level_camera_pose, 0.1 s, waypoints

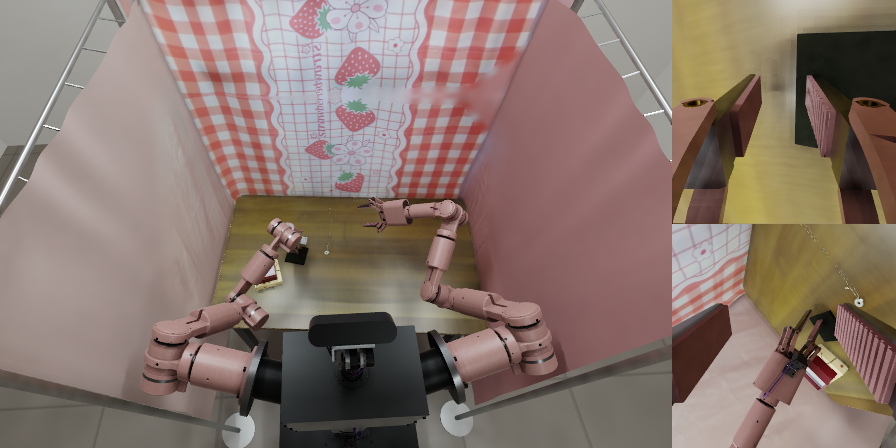R 84 1121 737, -74 59 33, 29 71 -64, 64. L -166 1298 721, 13 94 33, -19 35 -92, 29. Camera 1330, -1 85 53, 100 1 0
R521780434426559533529571436064 L458825430513594533481535408029

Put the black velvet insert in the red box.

R520780434426559532529571436065 L461826422528595512480518404081
